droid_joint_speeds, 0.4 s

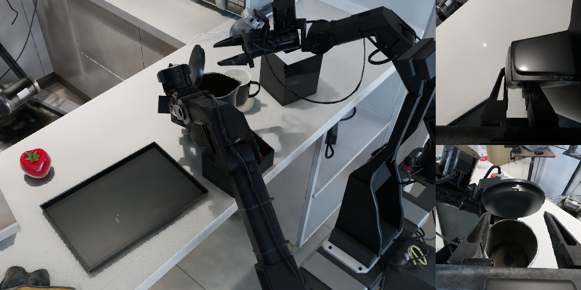R joints 28 125 -99 -17 23 -6, 498 7 270, 61 77 -19, 79 -62 0, 68. L joints -19 137 -108 6 -9 20, 570 110 126, 70 -40 -60, -61 -77 -19, 19. Camera -207 745 972, 49 -51 -71, -72 -70 0

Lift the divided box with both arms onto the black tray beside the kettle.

[-0.11, -0.44, 0.59, -0.01, 0.04, -0.04, 0.33, -0.03, -0.12, -0.15, 0.32, 0.21, -0.11, 1.00]
